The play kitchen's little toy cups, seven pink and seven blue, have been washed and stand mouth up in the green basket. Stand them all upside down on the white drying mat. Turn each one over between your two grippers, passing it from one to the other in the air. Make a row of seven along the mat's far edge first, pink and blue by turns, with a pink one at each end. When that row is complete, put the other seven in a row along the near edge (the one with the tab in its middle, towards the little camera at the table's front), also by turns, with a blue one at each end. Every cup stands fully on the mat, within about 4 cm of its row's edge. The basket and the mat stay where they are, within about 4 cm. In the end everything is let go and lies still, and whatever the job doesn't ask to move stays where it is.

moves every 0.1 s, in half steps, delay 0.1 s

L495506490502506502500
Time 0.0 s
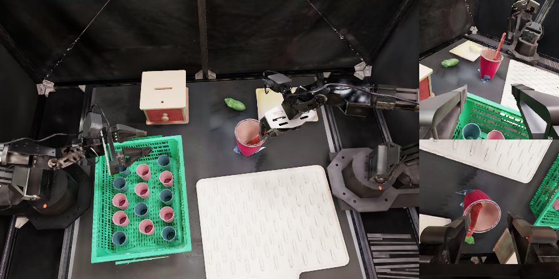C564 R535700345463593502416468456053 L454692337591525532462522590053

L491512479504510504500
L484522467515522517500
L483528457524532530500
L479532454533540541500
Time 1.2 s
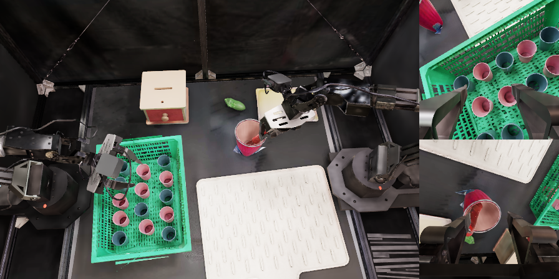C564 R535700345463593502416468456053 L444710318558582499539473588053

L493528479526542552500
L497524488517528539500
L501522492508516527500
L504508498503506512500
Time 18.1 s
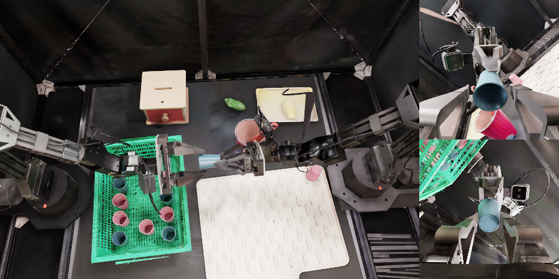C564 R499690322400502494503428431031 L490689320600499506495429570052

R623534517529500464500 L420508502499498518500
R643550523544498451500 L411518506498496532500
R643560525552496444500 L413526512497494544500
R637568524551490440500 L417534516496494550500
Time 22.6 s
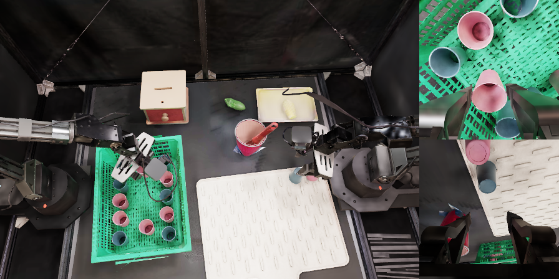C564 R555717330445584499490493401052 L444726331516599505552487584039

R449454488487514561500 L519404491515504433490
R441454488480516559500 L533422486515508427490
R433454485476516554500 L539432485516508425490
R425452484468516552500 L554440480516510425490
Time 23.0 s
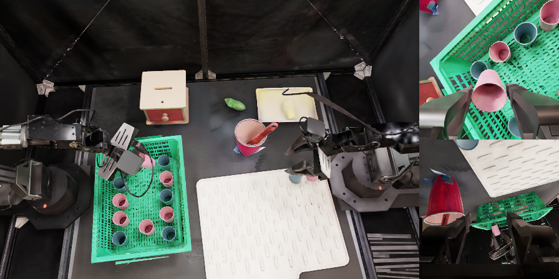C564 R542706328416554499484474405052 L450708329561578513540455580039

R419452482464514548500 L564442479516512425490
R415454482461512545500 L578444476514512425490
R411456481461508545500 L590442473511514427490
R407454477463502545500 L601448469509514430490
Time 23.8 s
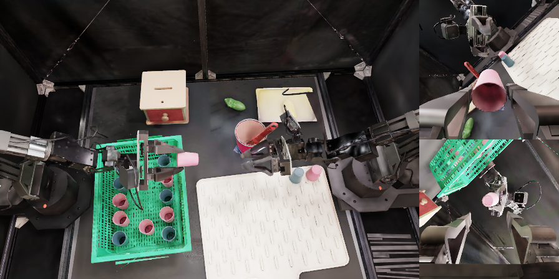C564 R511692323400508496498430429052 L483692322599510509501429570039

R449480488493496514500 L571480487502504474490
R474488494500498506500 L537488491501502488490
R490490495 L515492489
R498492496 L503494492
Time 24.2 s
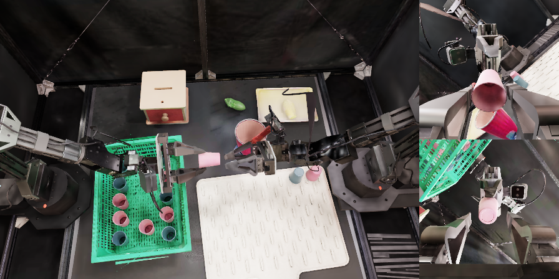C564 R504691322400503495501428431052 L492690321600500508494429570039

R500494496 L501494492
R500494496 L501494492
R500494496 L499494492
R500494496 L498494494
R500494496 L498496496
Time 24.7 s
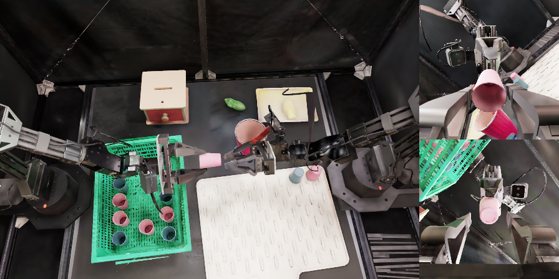C564 R504691322400503495502428431052 L492689321600499507494429570039

R502496498 L498496498
R502496498
R500496498
hold
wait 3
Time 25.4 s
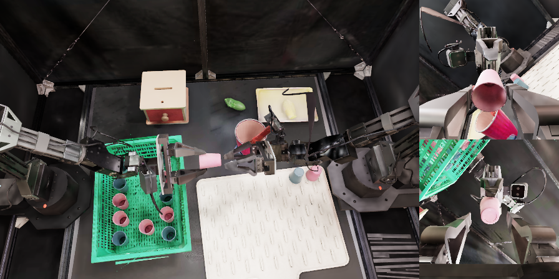C564 R504690322400502494503428431052 L492689320600498507494429570039

hold
L500504500
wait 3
R484498501
R470496500
R462502499498502498493
R462508501498502498493
R476510500500502498485
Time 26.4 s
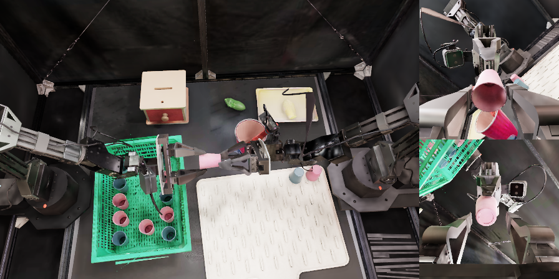C564 R499688322400501495503428431046 L492689320600498507494429570039

R488510501500500498489
R496510500500500496484
R496508500500500498488
R496504502500500498492 L500502504500500502514
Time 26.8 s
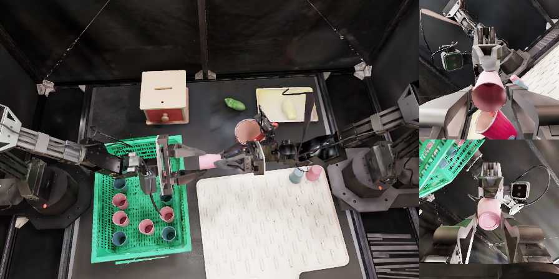C564 R497689322400501495503428431032 L492689320600498507494429570039

R496506502500500498493 L500502504500500502506
R508506501498500498493 L486500503500500502511
R522506502 L472498504500500500506
R552514508503502490490 L440502502489498507505
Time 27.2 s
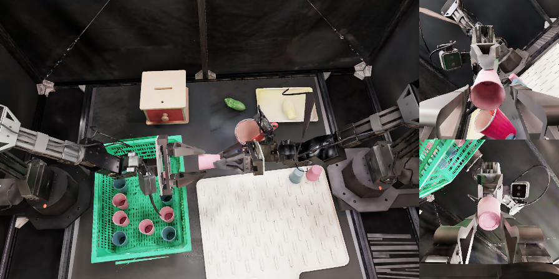C564 R499689322400502495502428430032 L489690320600500506496429570052

R578520508509500483490 L412510500479498512500
R591534511518500467490 L406518499460496521500
R595544513525498456490 L410528497448492530500
R595550515528496448490 L416534500439488534500
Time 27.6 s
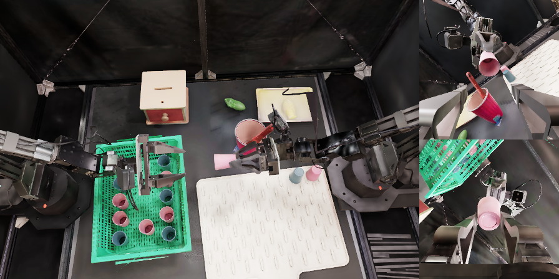C564 R511692323402517495493435424032 L475691320599512508500444583052

R593554517530496446490 L420538498437488535500
R591560517530494442490 L422540494437484535500
R587562514526492442490 L424542498439482536500
R579562514524490440490 L424546496437476537500
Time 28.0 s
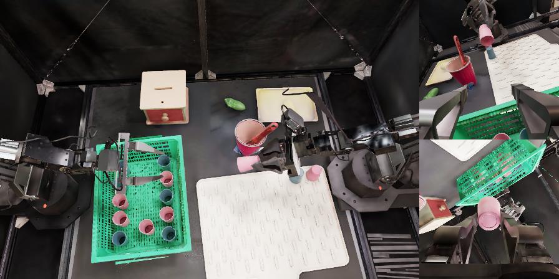C564 R529701325415553497478459411032 L459696320592537508498485599052

R569550515522490441490 L424548496437474539500
R563546515517490439490 L424550500439468544500
R557544512515490439490 L424550502440464548500
R551546512513490439490 L429544505446460552500
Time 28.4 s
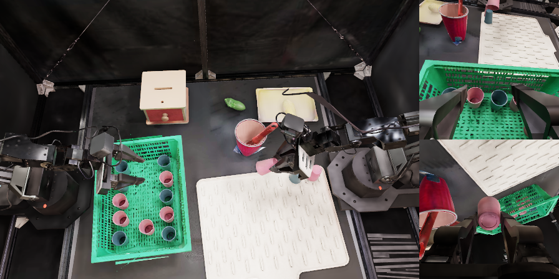C564 R539708327436577499474477406032 L447704319580560505480519596052

R547548510511490437490 L433538505450458554500
R543560509509490436490 L438536503454458559500
R539568511507492438490 L440536504457458561500
R525574508502498448490 L440544504463460563500
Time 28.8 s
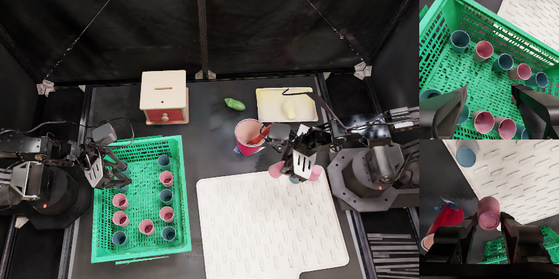C564 R547719328473596500476494403032 L434712320550587499443534575052

R516576507501502456490 L440550504469462564500
R508560505500502468490 L456546503480474551500
R504542504500502478490 L472538504489486537500
R504522504499502488490 L488522503495496520500
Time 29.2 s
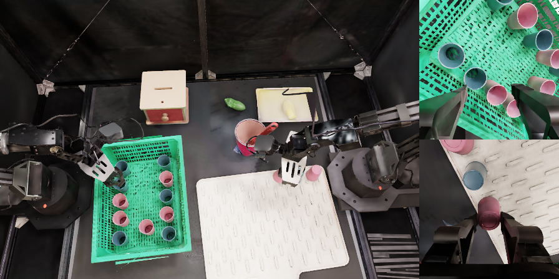C564 R548728328490599501475498403032 L427720320526596494426524562052

R502510504500504494490 L498508504497498508500
R502504502 L502500504
L502498504
R504502502 L502500504
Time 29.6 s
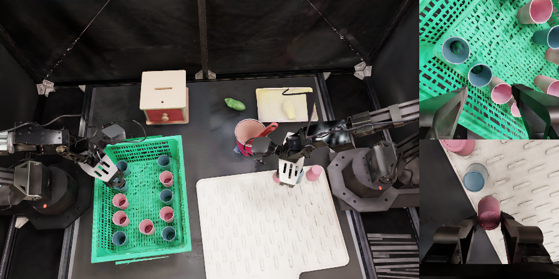C564 R548729328491600501475499403032 L426721320523597493424523561052

R504502502 L502500504
R502502502 L502498504
hold
hold
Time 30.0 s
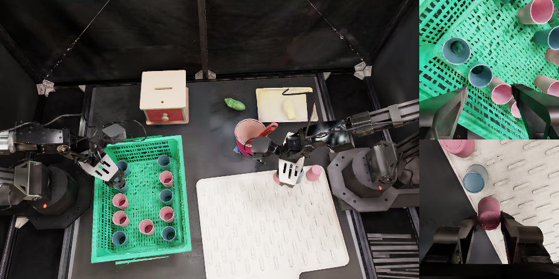C564 R549729328492600501474499403032 L427721320523597493424522561052

hold
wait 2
R502510502500500496490 L500514500499500510500
R502520502501500492490 L500528500497500518500
R500524502501500490490 L498550498494500532500
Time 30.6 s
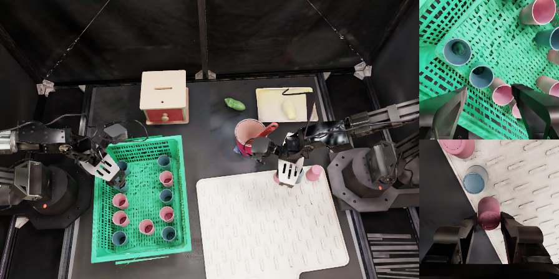C564 R549731328495600501474500403032 L426724321515599492423517561052

R498524502501498490490 L496564498491500541500
R498522502501500490490 L498558498493500538500
R496518502501500492490 L498548498494500530500
R498510502500498496514 L498532498497500520500
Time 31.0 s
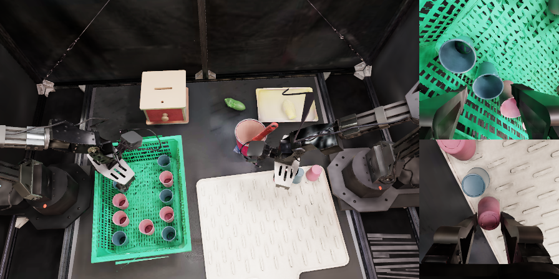C564 R549735329501600501474502403033 L426734321493599488421502561052

L498522498497500514500
R500502500500500500511 L500510496498500506489
L498504496500498502489
R500488500502498506500 L498500496500498500483
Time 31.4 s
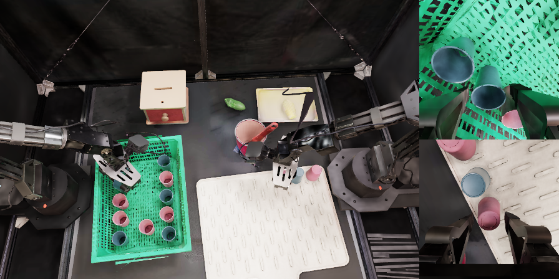C564 R549735329501600502474502403045 L426736321489598487421499561040

R500476500501498510500 L498500496500500500489
R496448500500498526500 L500488496500500494494
R496428498499496538500 L500476496503500486494
R490426495502486552507 L500446498508498467494
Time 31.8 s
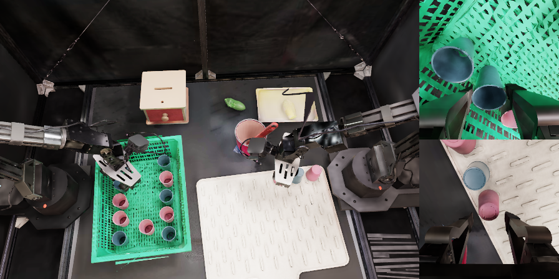C564 R547727329488599502474499403045 L427734321493599487421502561038

R482434493504478560507 L496426498511498453504
R477446490507470563500 L506414496515500439500
R475454488511468563500 L514412497517502433500
R471458488516468561500 L532422496519506429500
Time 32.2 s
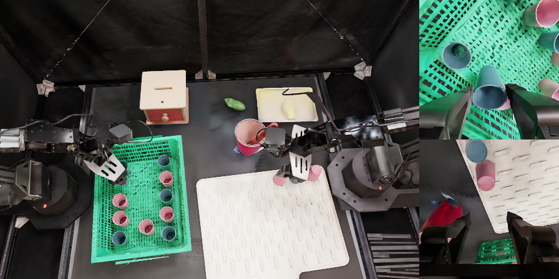C564 R541715329447584501494497400052 L430717321533594497427527563038

R467458486520468562500 L546430495521508429500
R463458485524470560500 L566440497521506429500
R459458485526470558500 L579442496521508429500
R453458485532470556500 L596444497517508433500
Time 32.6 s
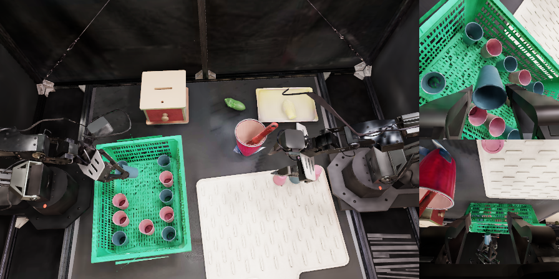C564 R533706327419559499512514402052 L442704321570571506447547570038

R451456486534474555500 L611444496515508435500
R447458484538476553500 L623450497508506440500
R443460482542480551500 L629454493504510444500
R437462483544484549500 L633460492498514448500
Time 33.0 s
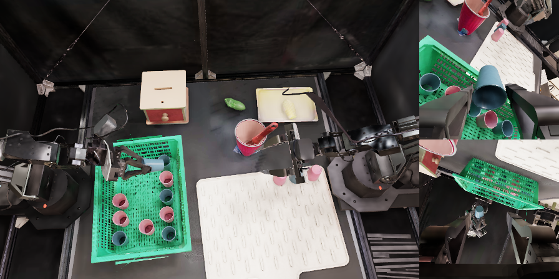C564 R522696325404529496517545412052 L463696321591541506468560573038

R435464485544488549500 L637456494494516447500
R429468485539494545500 L633460498491518455500
R423464484533496541500 L627464497491518461500
R435472485518498527500 L594474501494512475500
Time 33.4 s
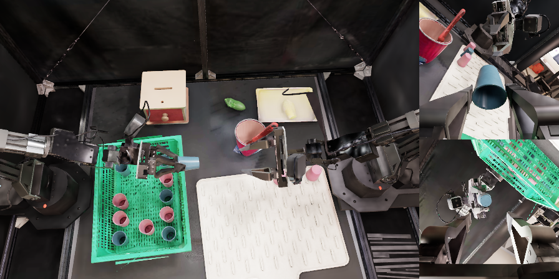C564 R511692323400506496507567426052 L484691321598520497489569572038

R449484490507498515500 L566484499497508486500
R473492492502498506500 L534486499499504492500
R488496493 L514486501
R498496496 L502490502
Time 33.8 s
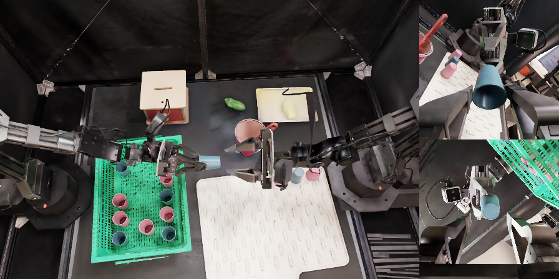C564 R504690322400501495504569428052 L492690320599515493495570571038

R500496496 L498490502
R500496496 L498490500
R500496498 L498490500
L498490500
R500498496 L498492500
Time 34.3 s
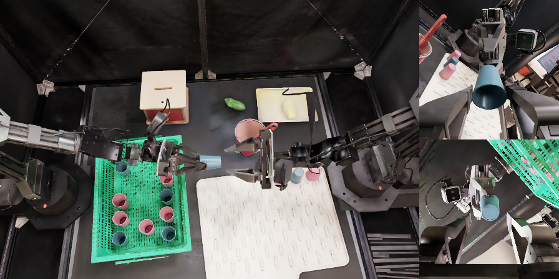C564 R504690322400500495504570428052 L492690320599514493495570571038

L498494500
L498494500
hold
hold
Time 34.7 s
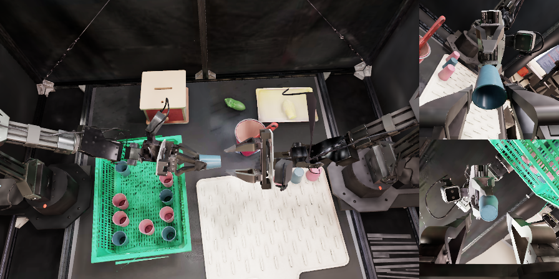C564 R504690322400500495504569428052 L492689320599513493496570571038

hold
hold
R484500501
R466502500500502498500
R460502499500502498493
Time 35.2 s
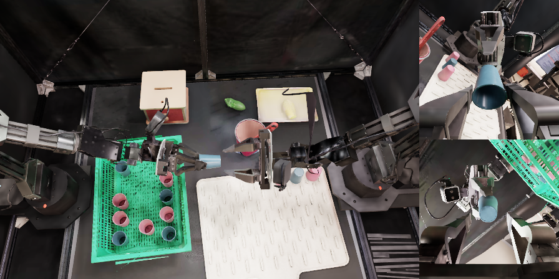C564 R501689322400500495503569428051 L492689320599513493496570571038

R462502499500502500493
R476502498500500500485
R490502499500500500489
R498500500500500500484
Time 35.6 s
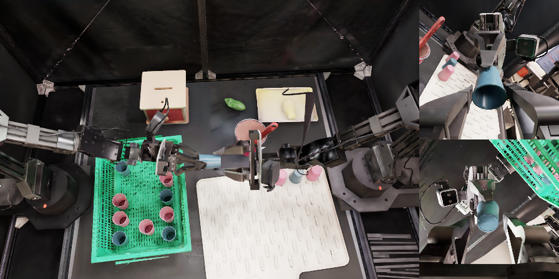C564 R497690322400500496503569428034 L492689320599513493496570571038

R498500500502500500489
R498502498502500498493 L500500502500500500514
R498502498502500498493 L500502502500500500507
R518504501500500498493 L482498503500498500512
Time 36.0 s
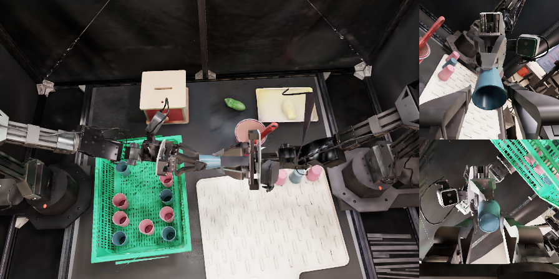C564 R497690322400500496503570428031 L492689321599513493496570571047

R536502503498500498504 L462494503500496500506
R566520507490500477500 L427502485519498509505
R587534510481500457490 L402510469539500521500
R593550513474504440490 L400522445555512536500
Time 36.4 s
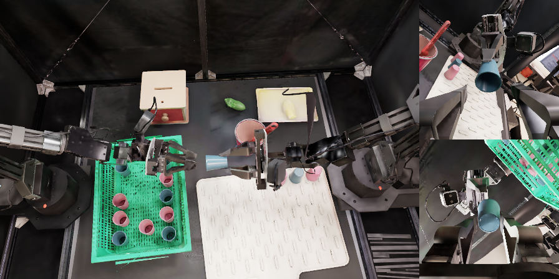C564 R505691322401511495511565425031 L481687320598517497491562578052

R589558517473508432504 L409532429561520547500
R583566518474512424500 L423538428560530551500
R579564518476516422500 L431544429556534552500
R567554517479518424500 L443538436548538550500
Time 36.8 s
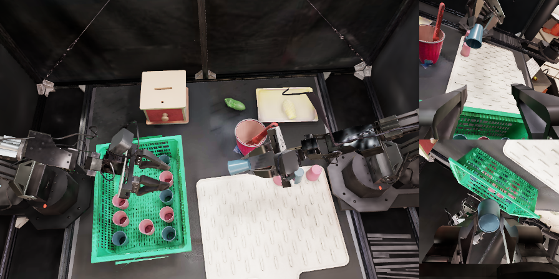C564 R521703324418557495532539414031 L465693307587549494495521598052

R557548518485520427500 L450530440539540549500
R549548516489520425500 L456528441533540549500
R545548513492520423500 L460526443530540550500
R541554513496520423500 L464530445530544550500
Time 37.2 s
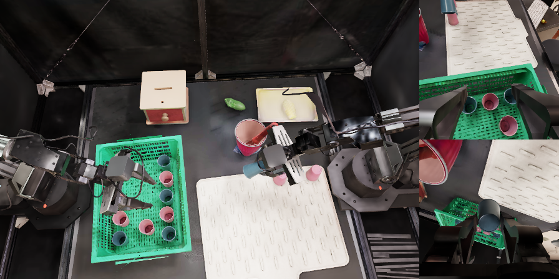C564 R529710325446584498535520408031 L458697299570571489513502599052

R537556513498520424500 L466532447528544552500
R527572510501514432500 L468538449522540550500
R519586509502510442500 L470542450519538545500
R511574509501506462500 L479538462514526533500
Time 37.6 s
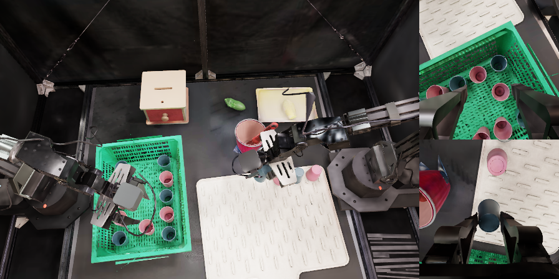C564 R535724326488599501532505405031 L451705290541590487540495591052

R508554507500504476500 L488534475508516523500
R502526506501502488500 L497522486505508512500
R502510504500502494500 L501510492504504506500
R502500504 L502504494
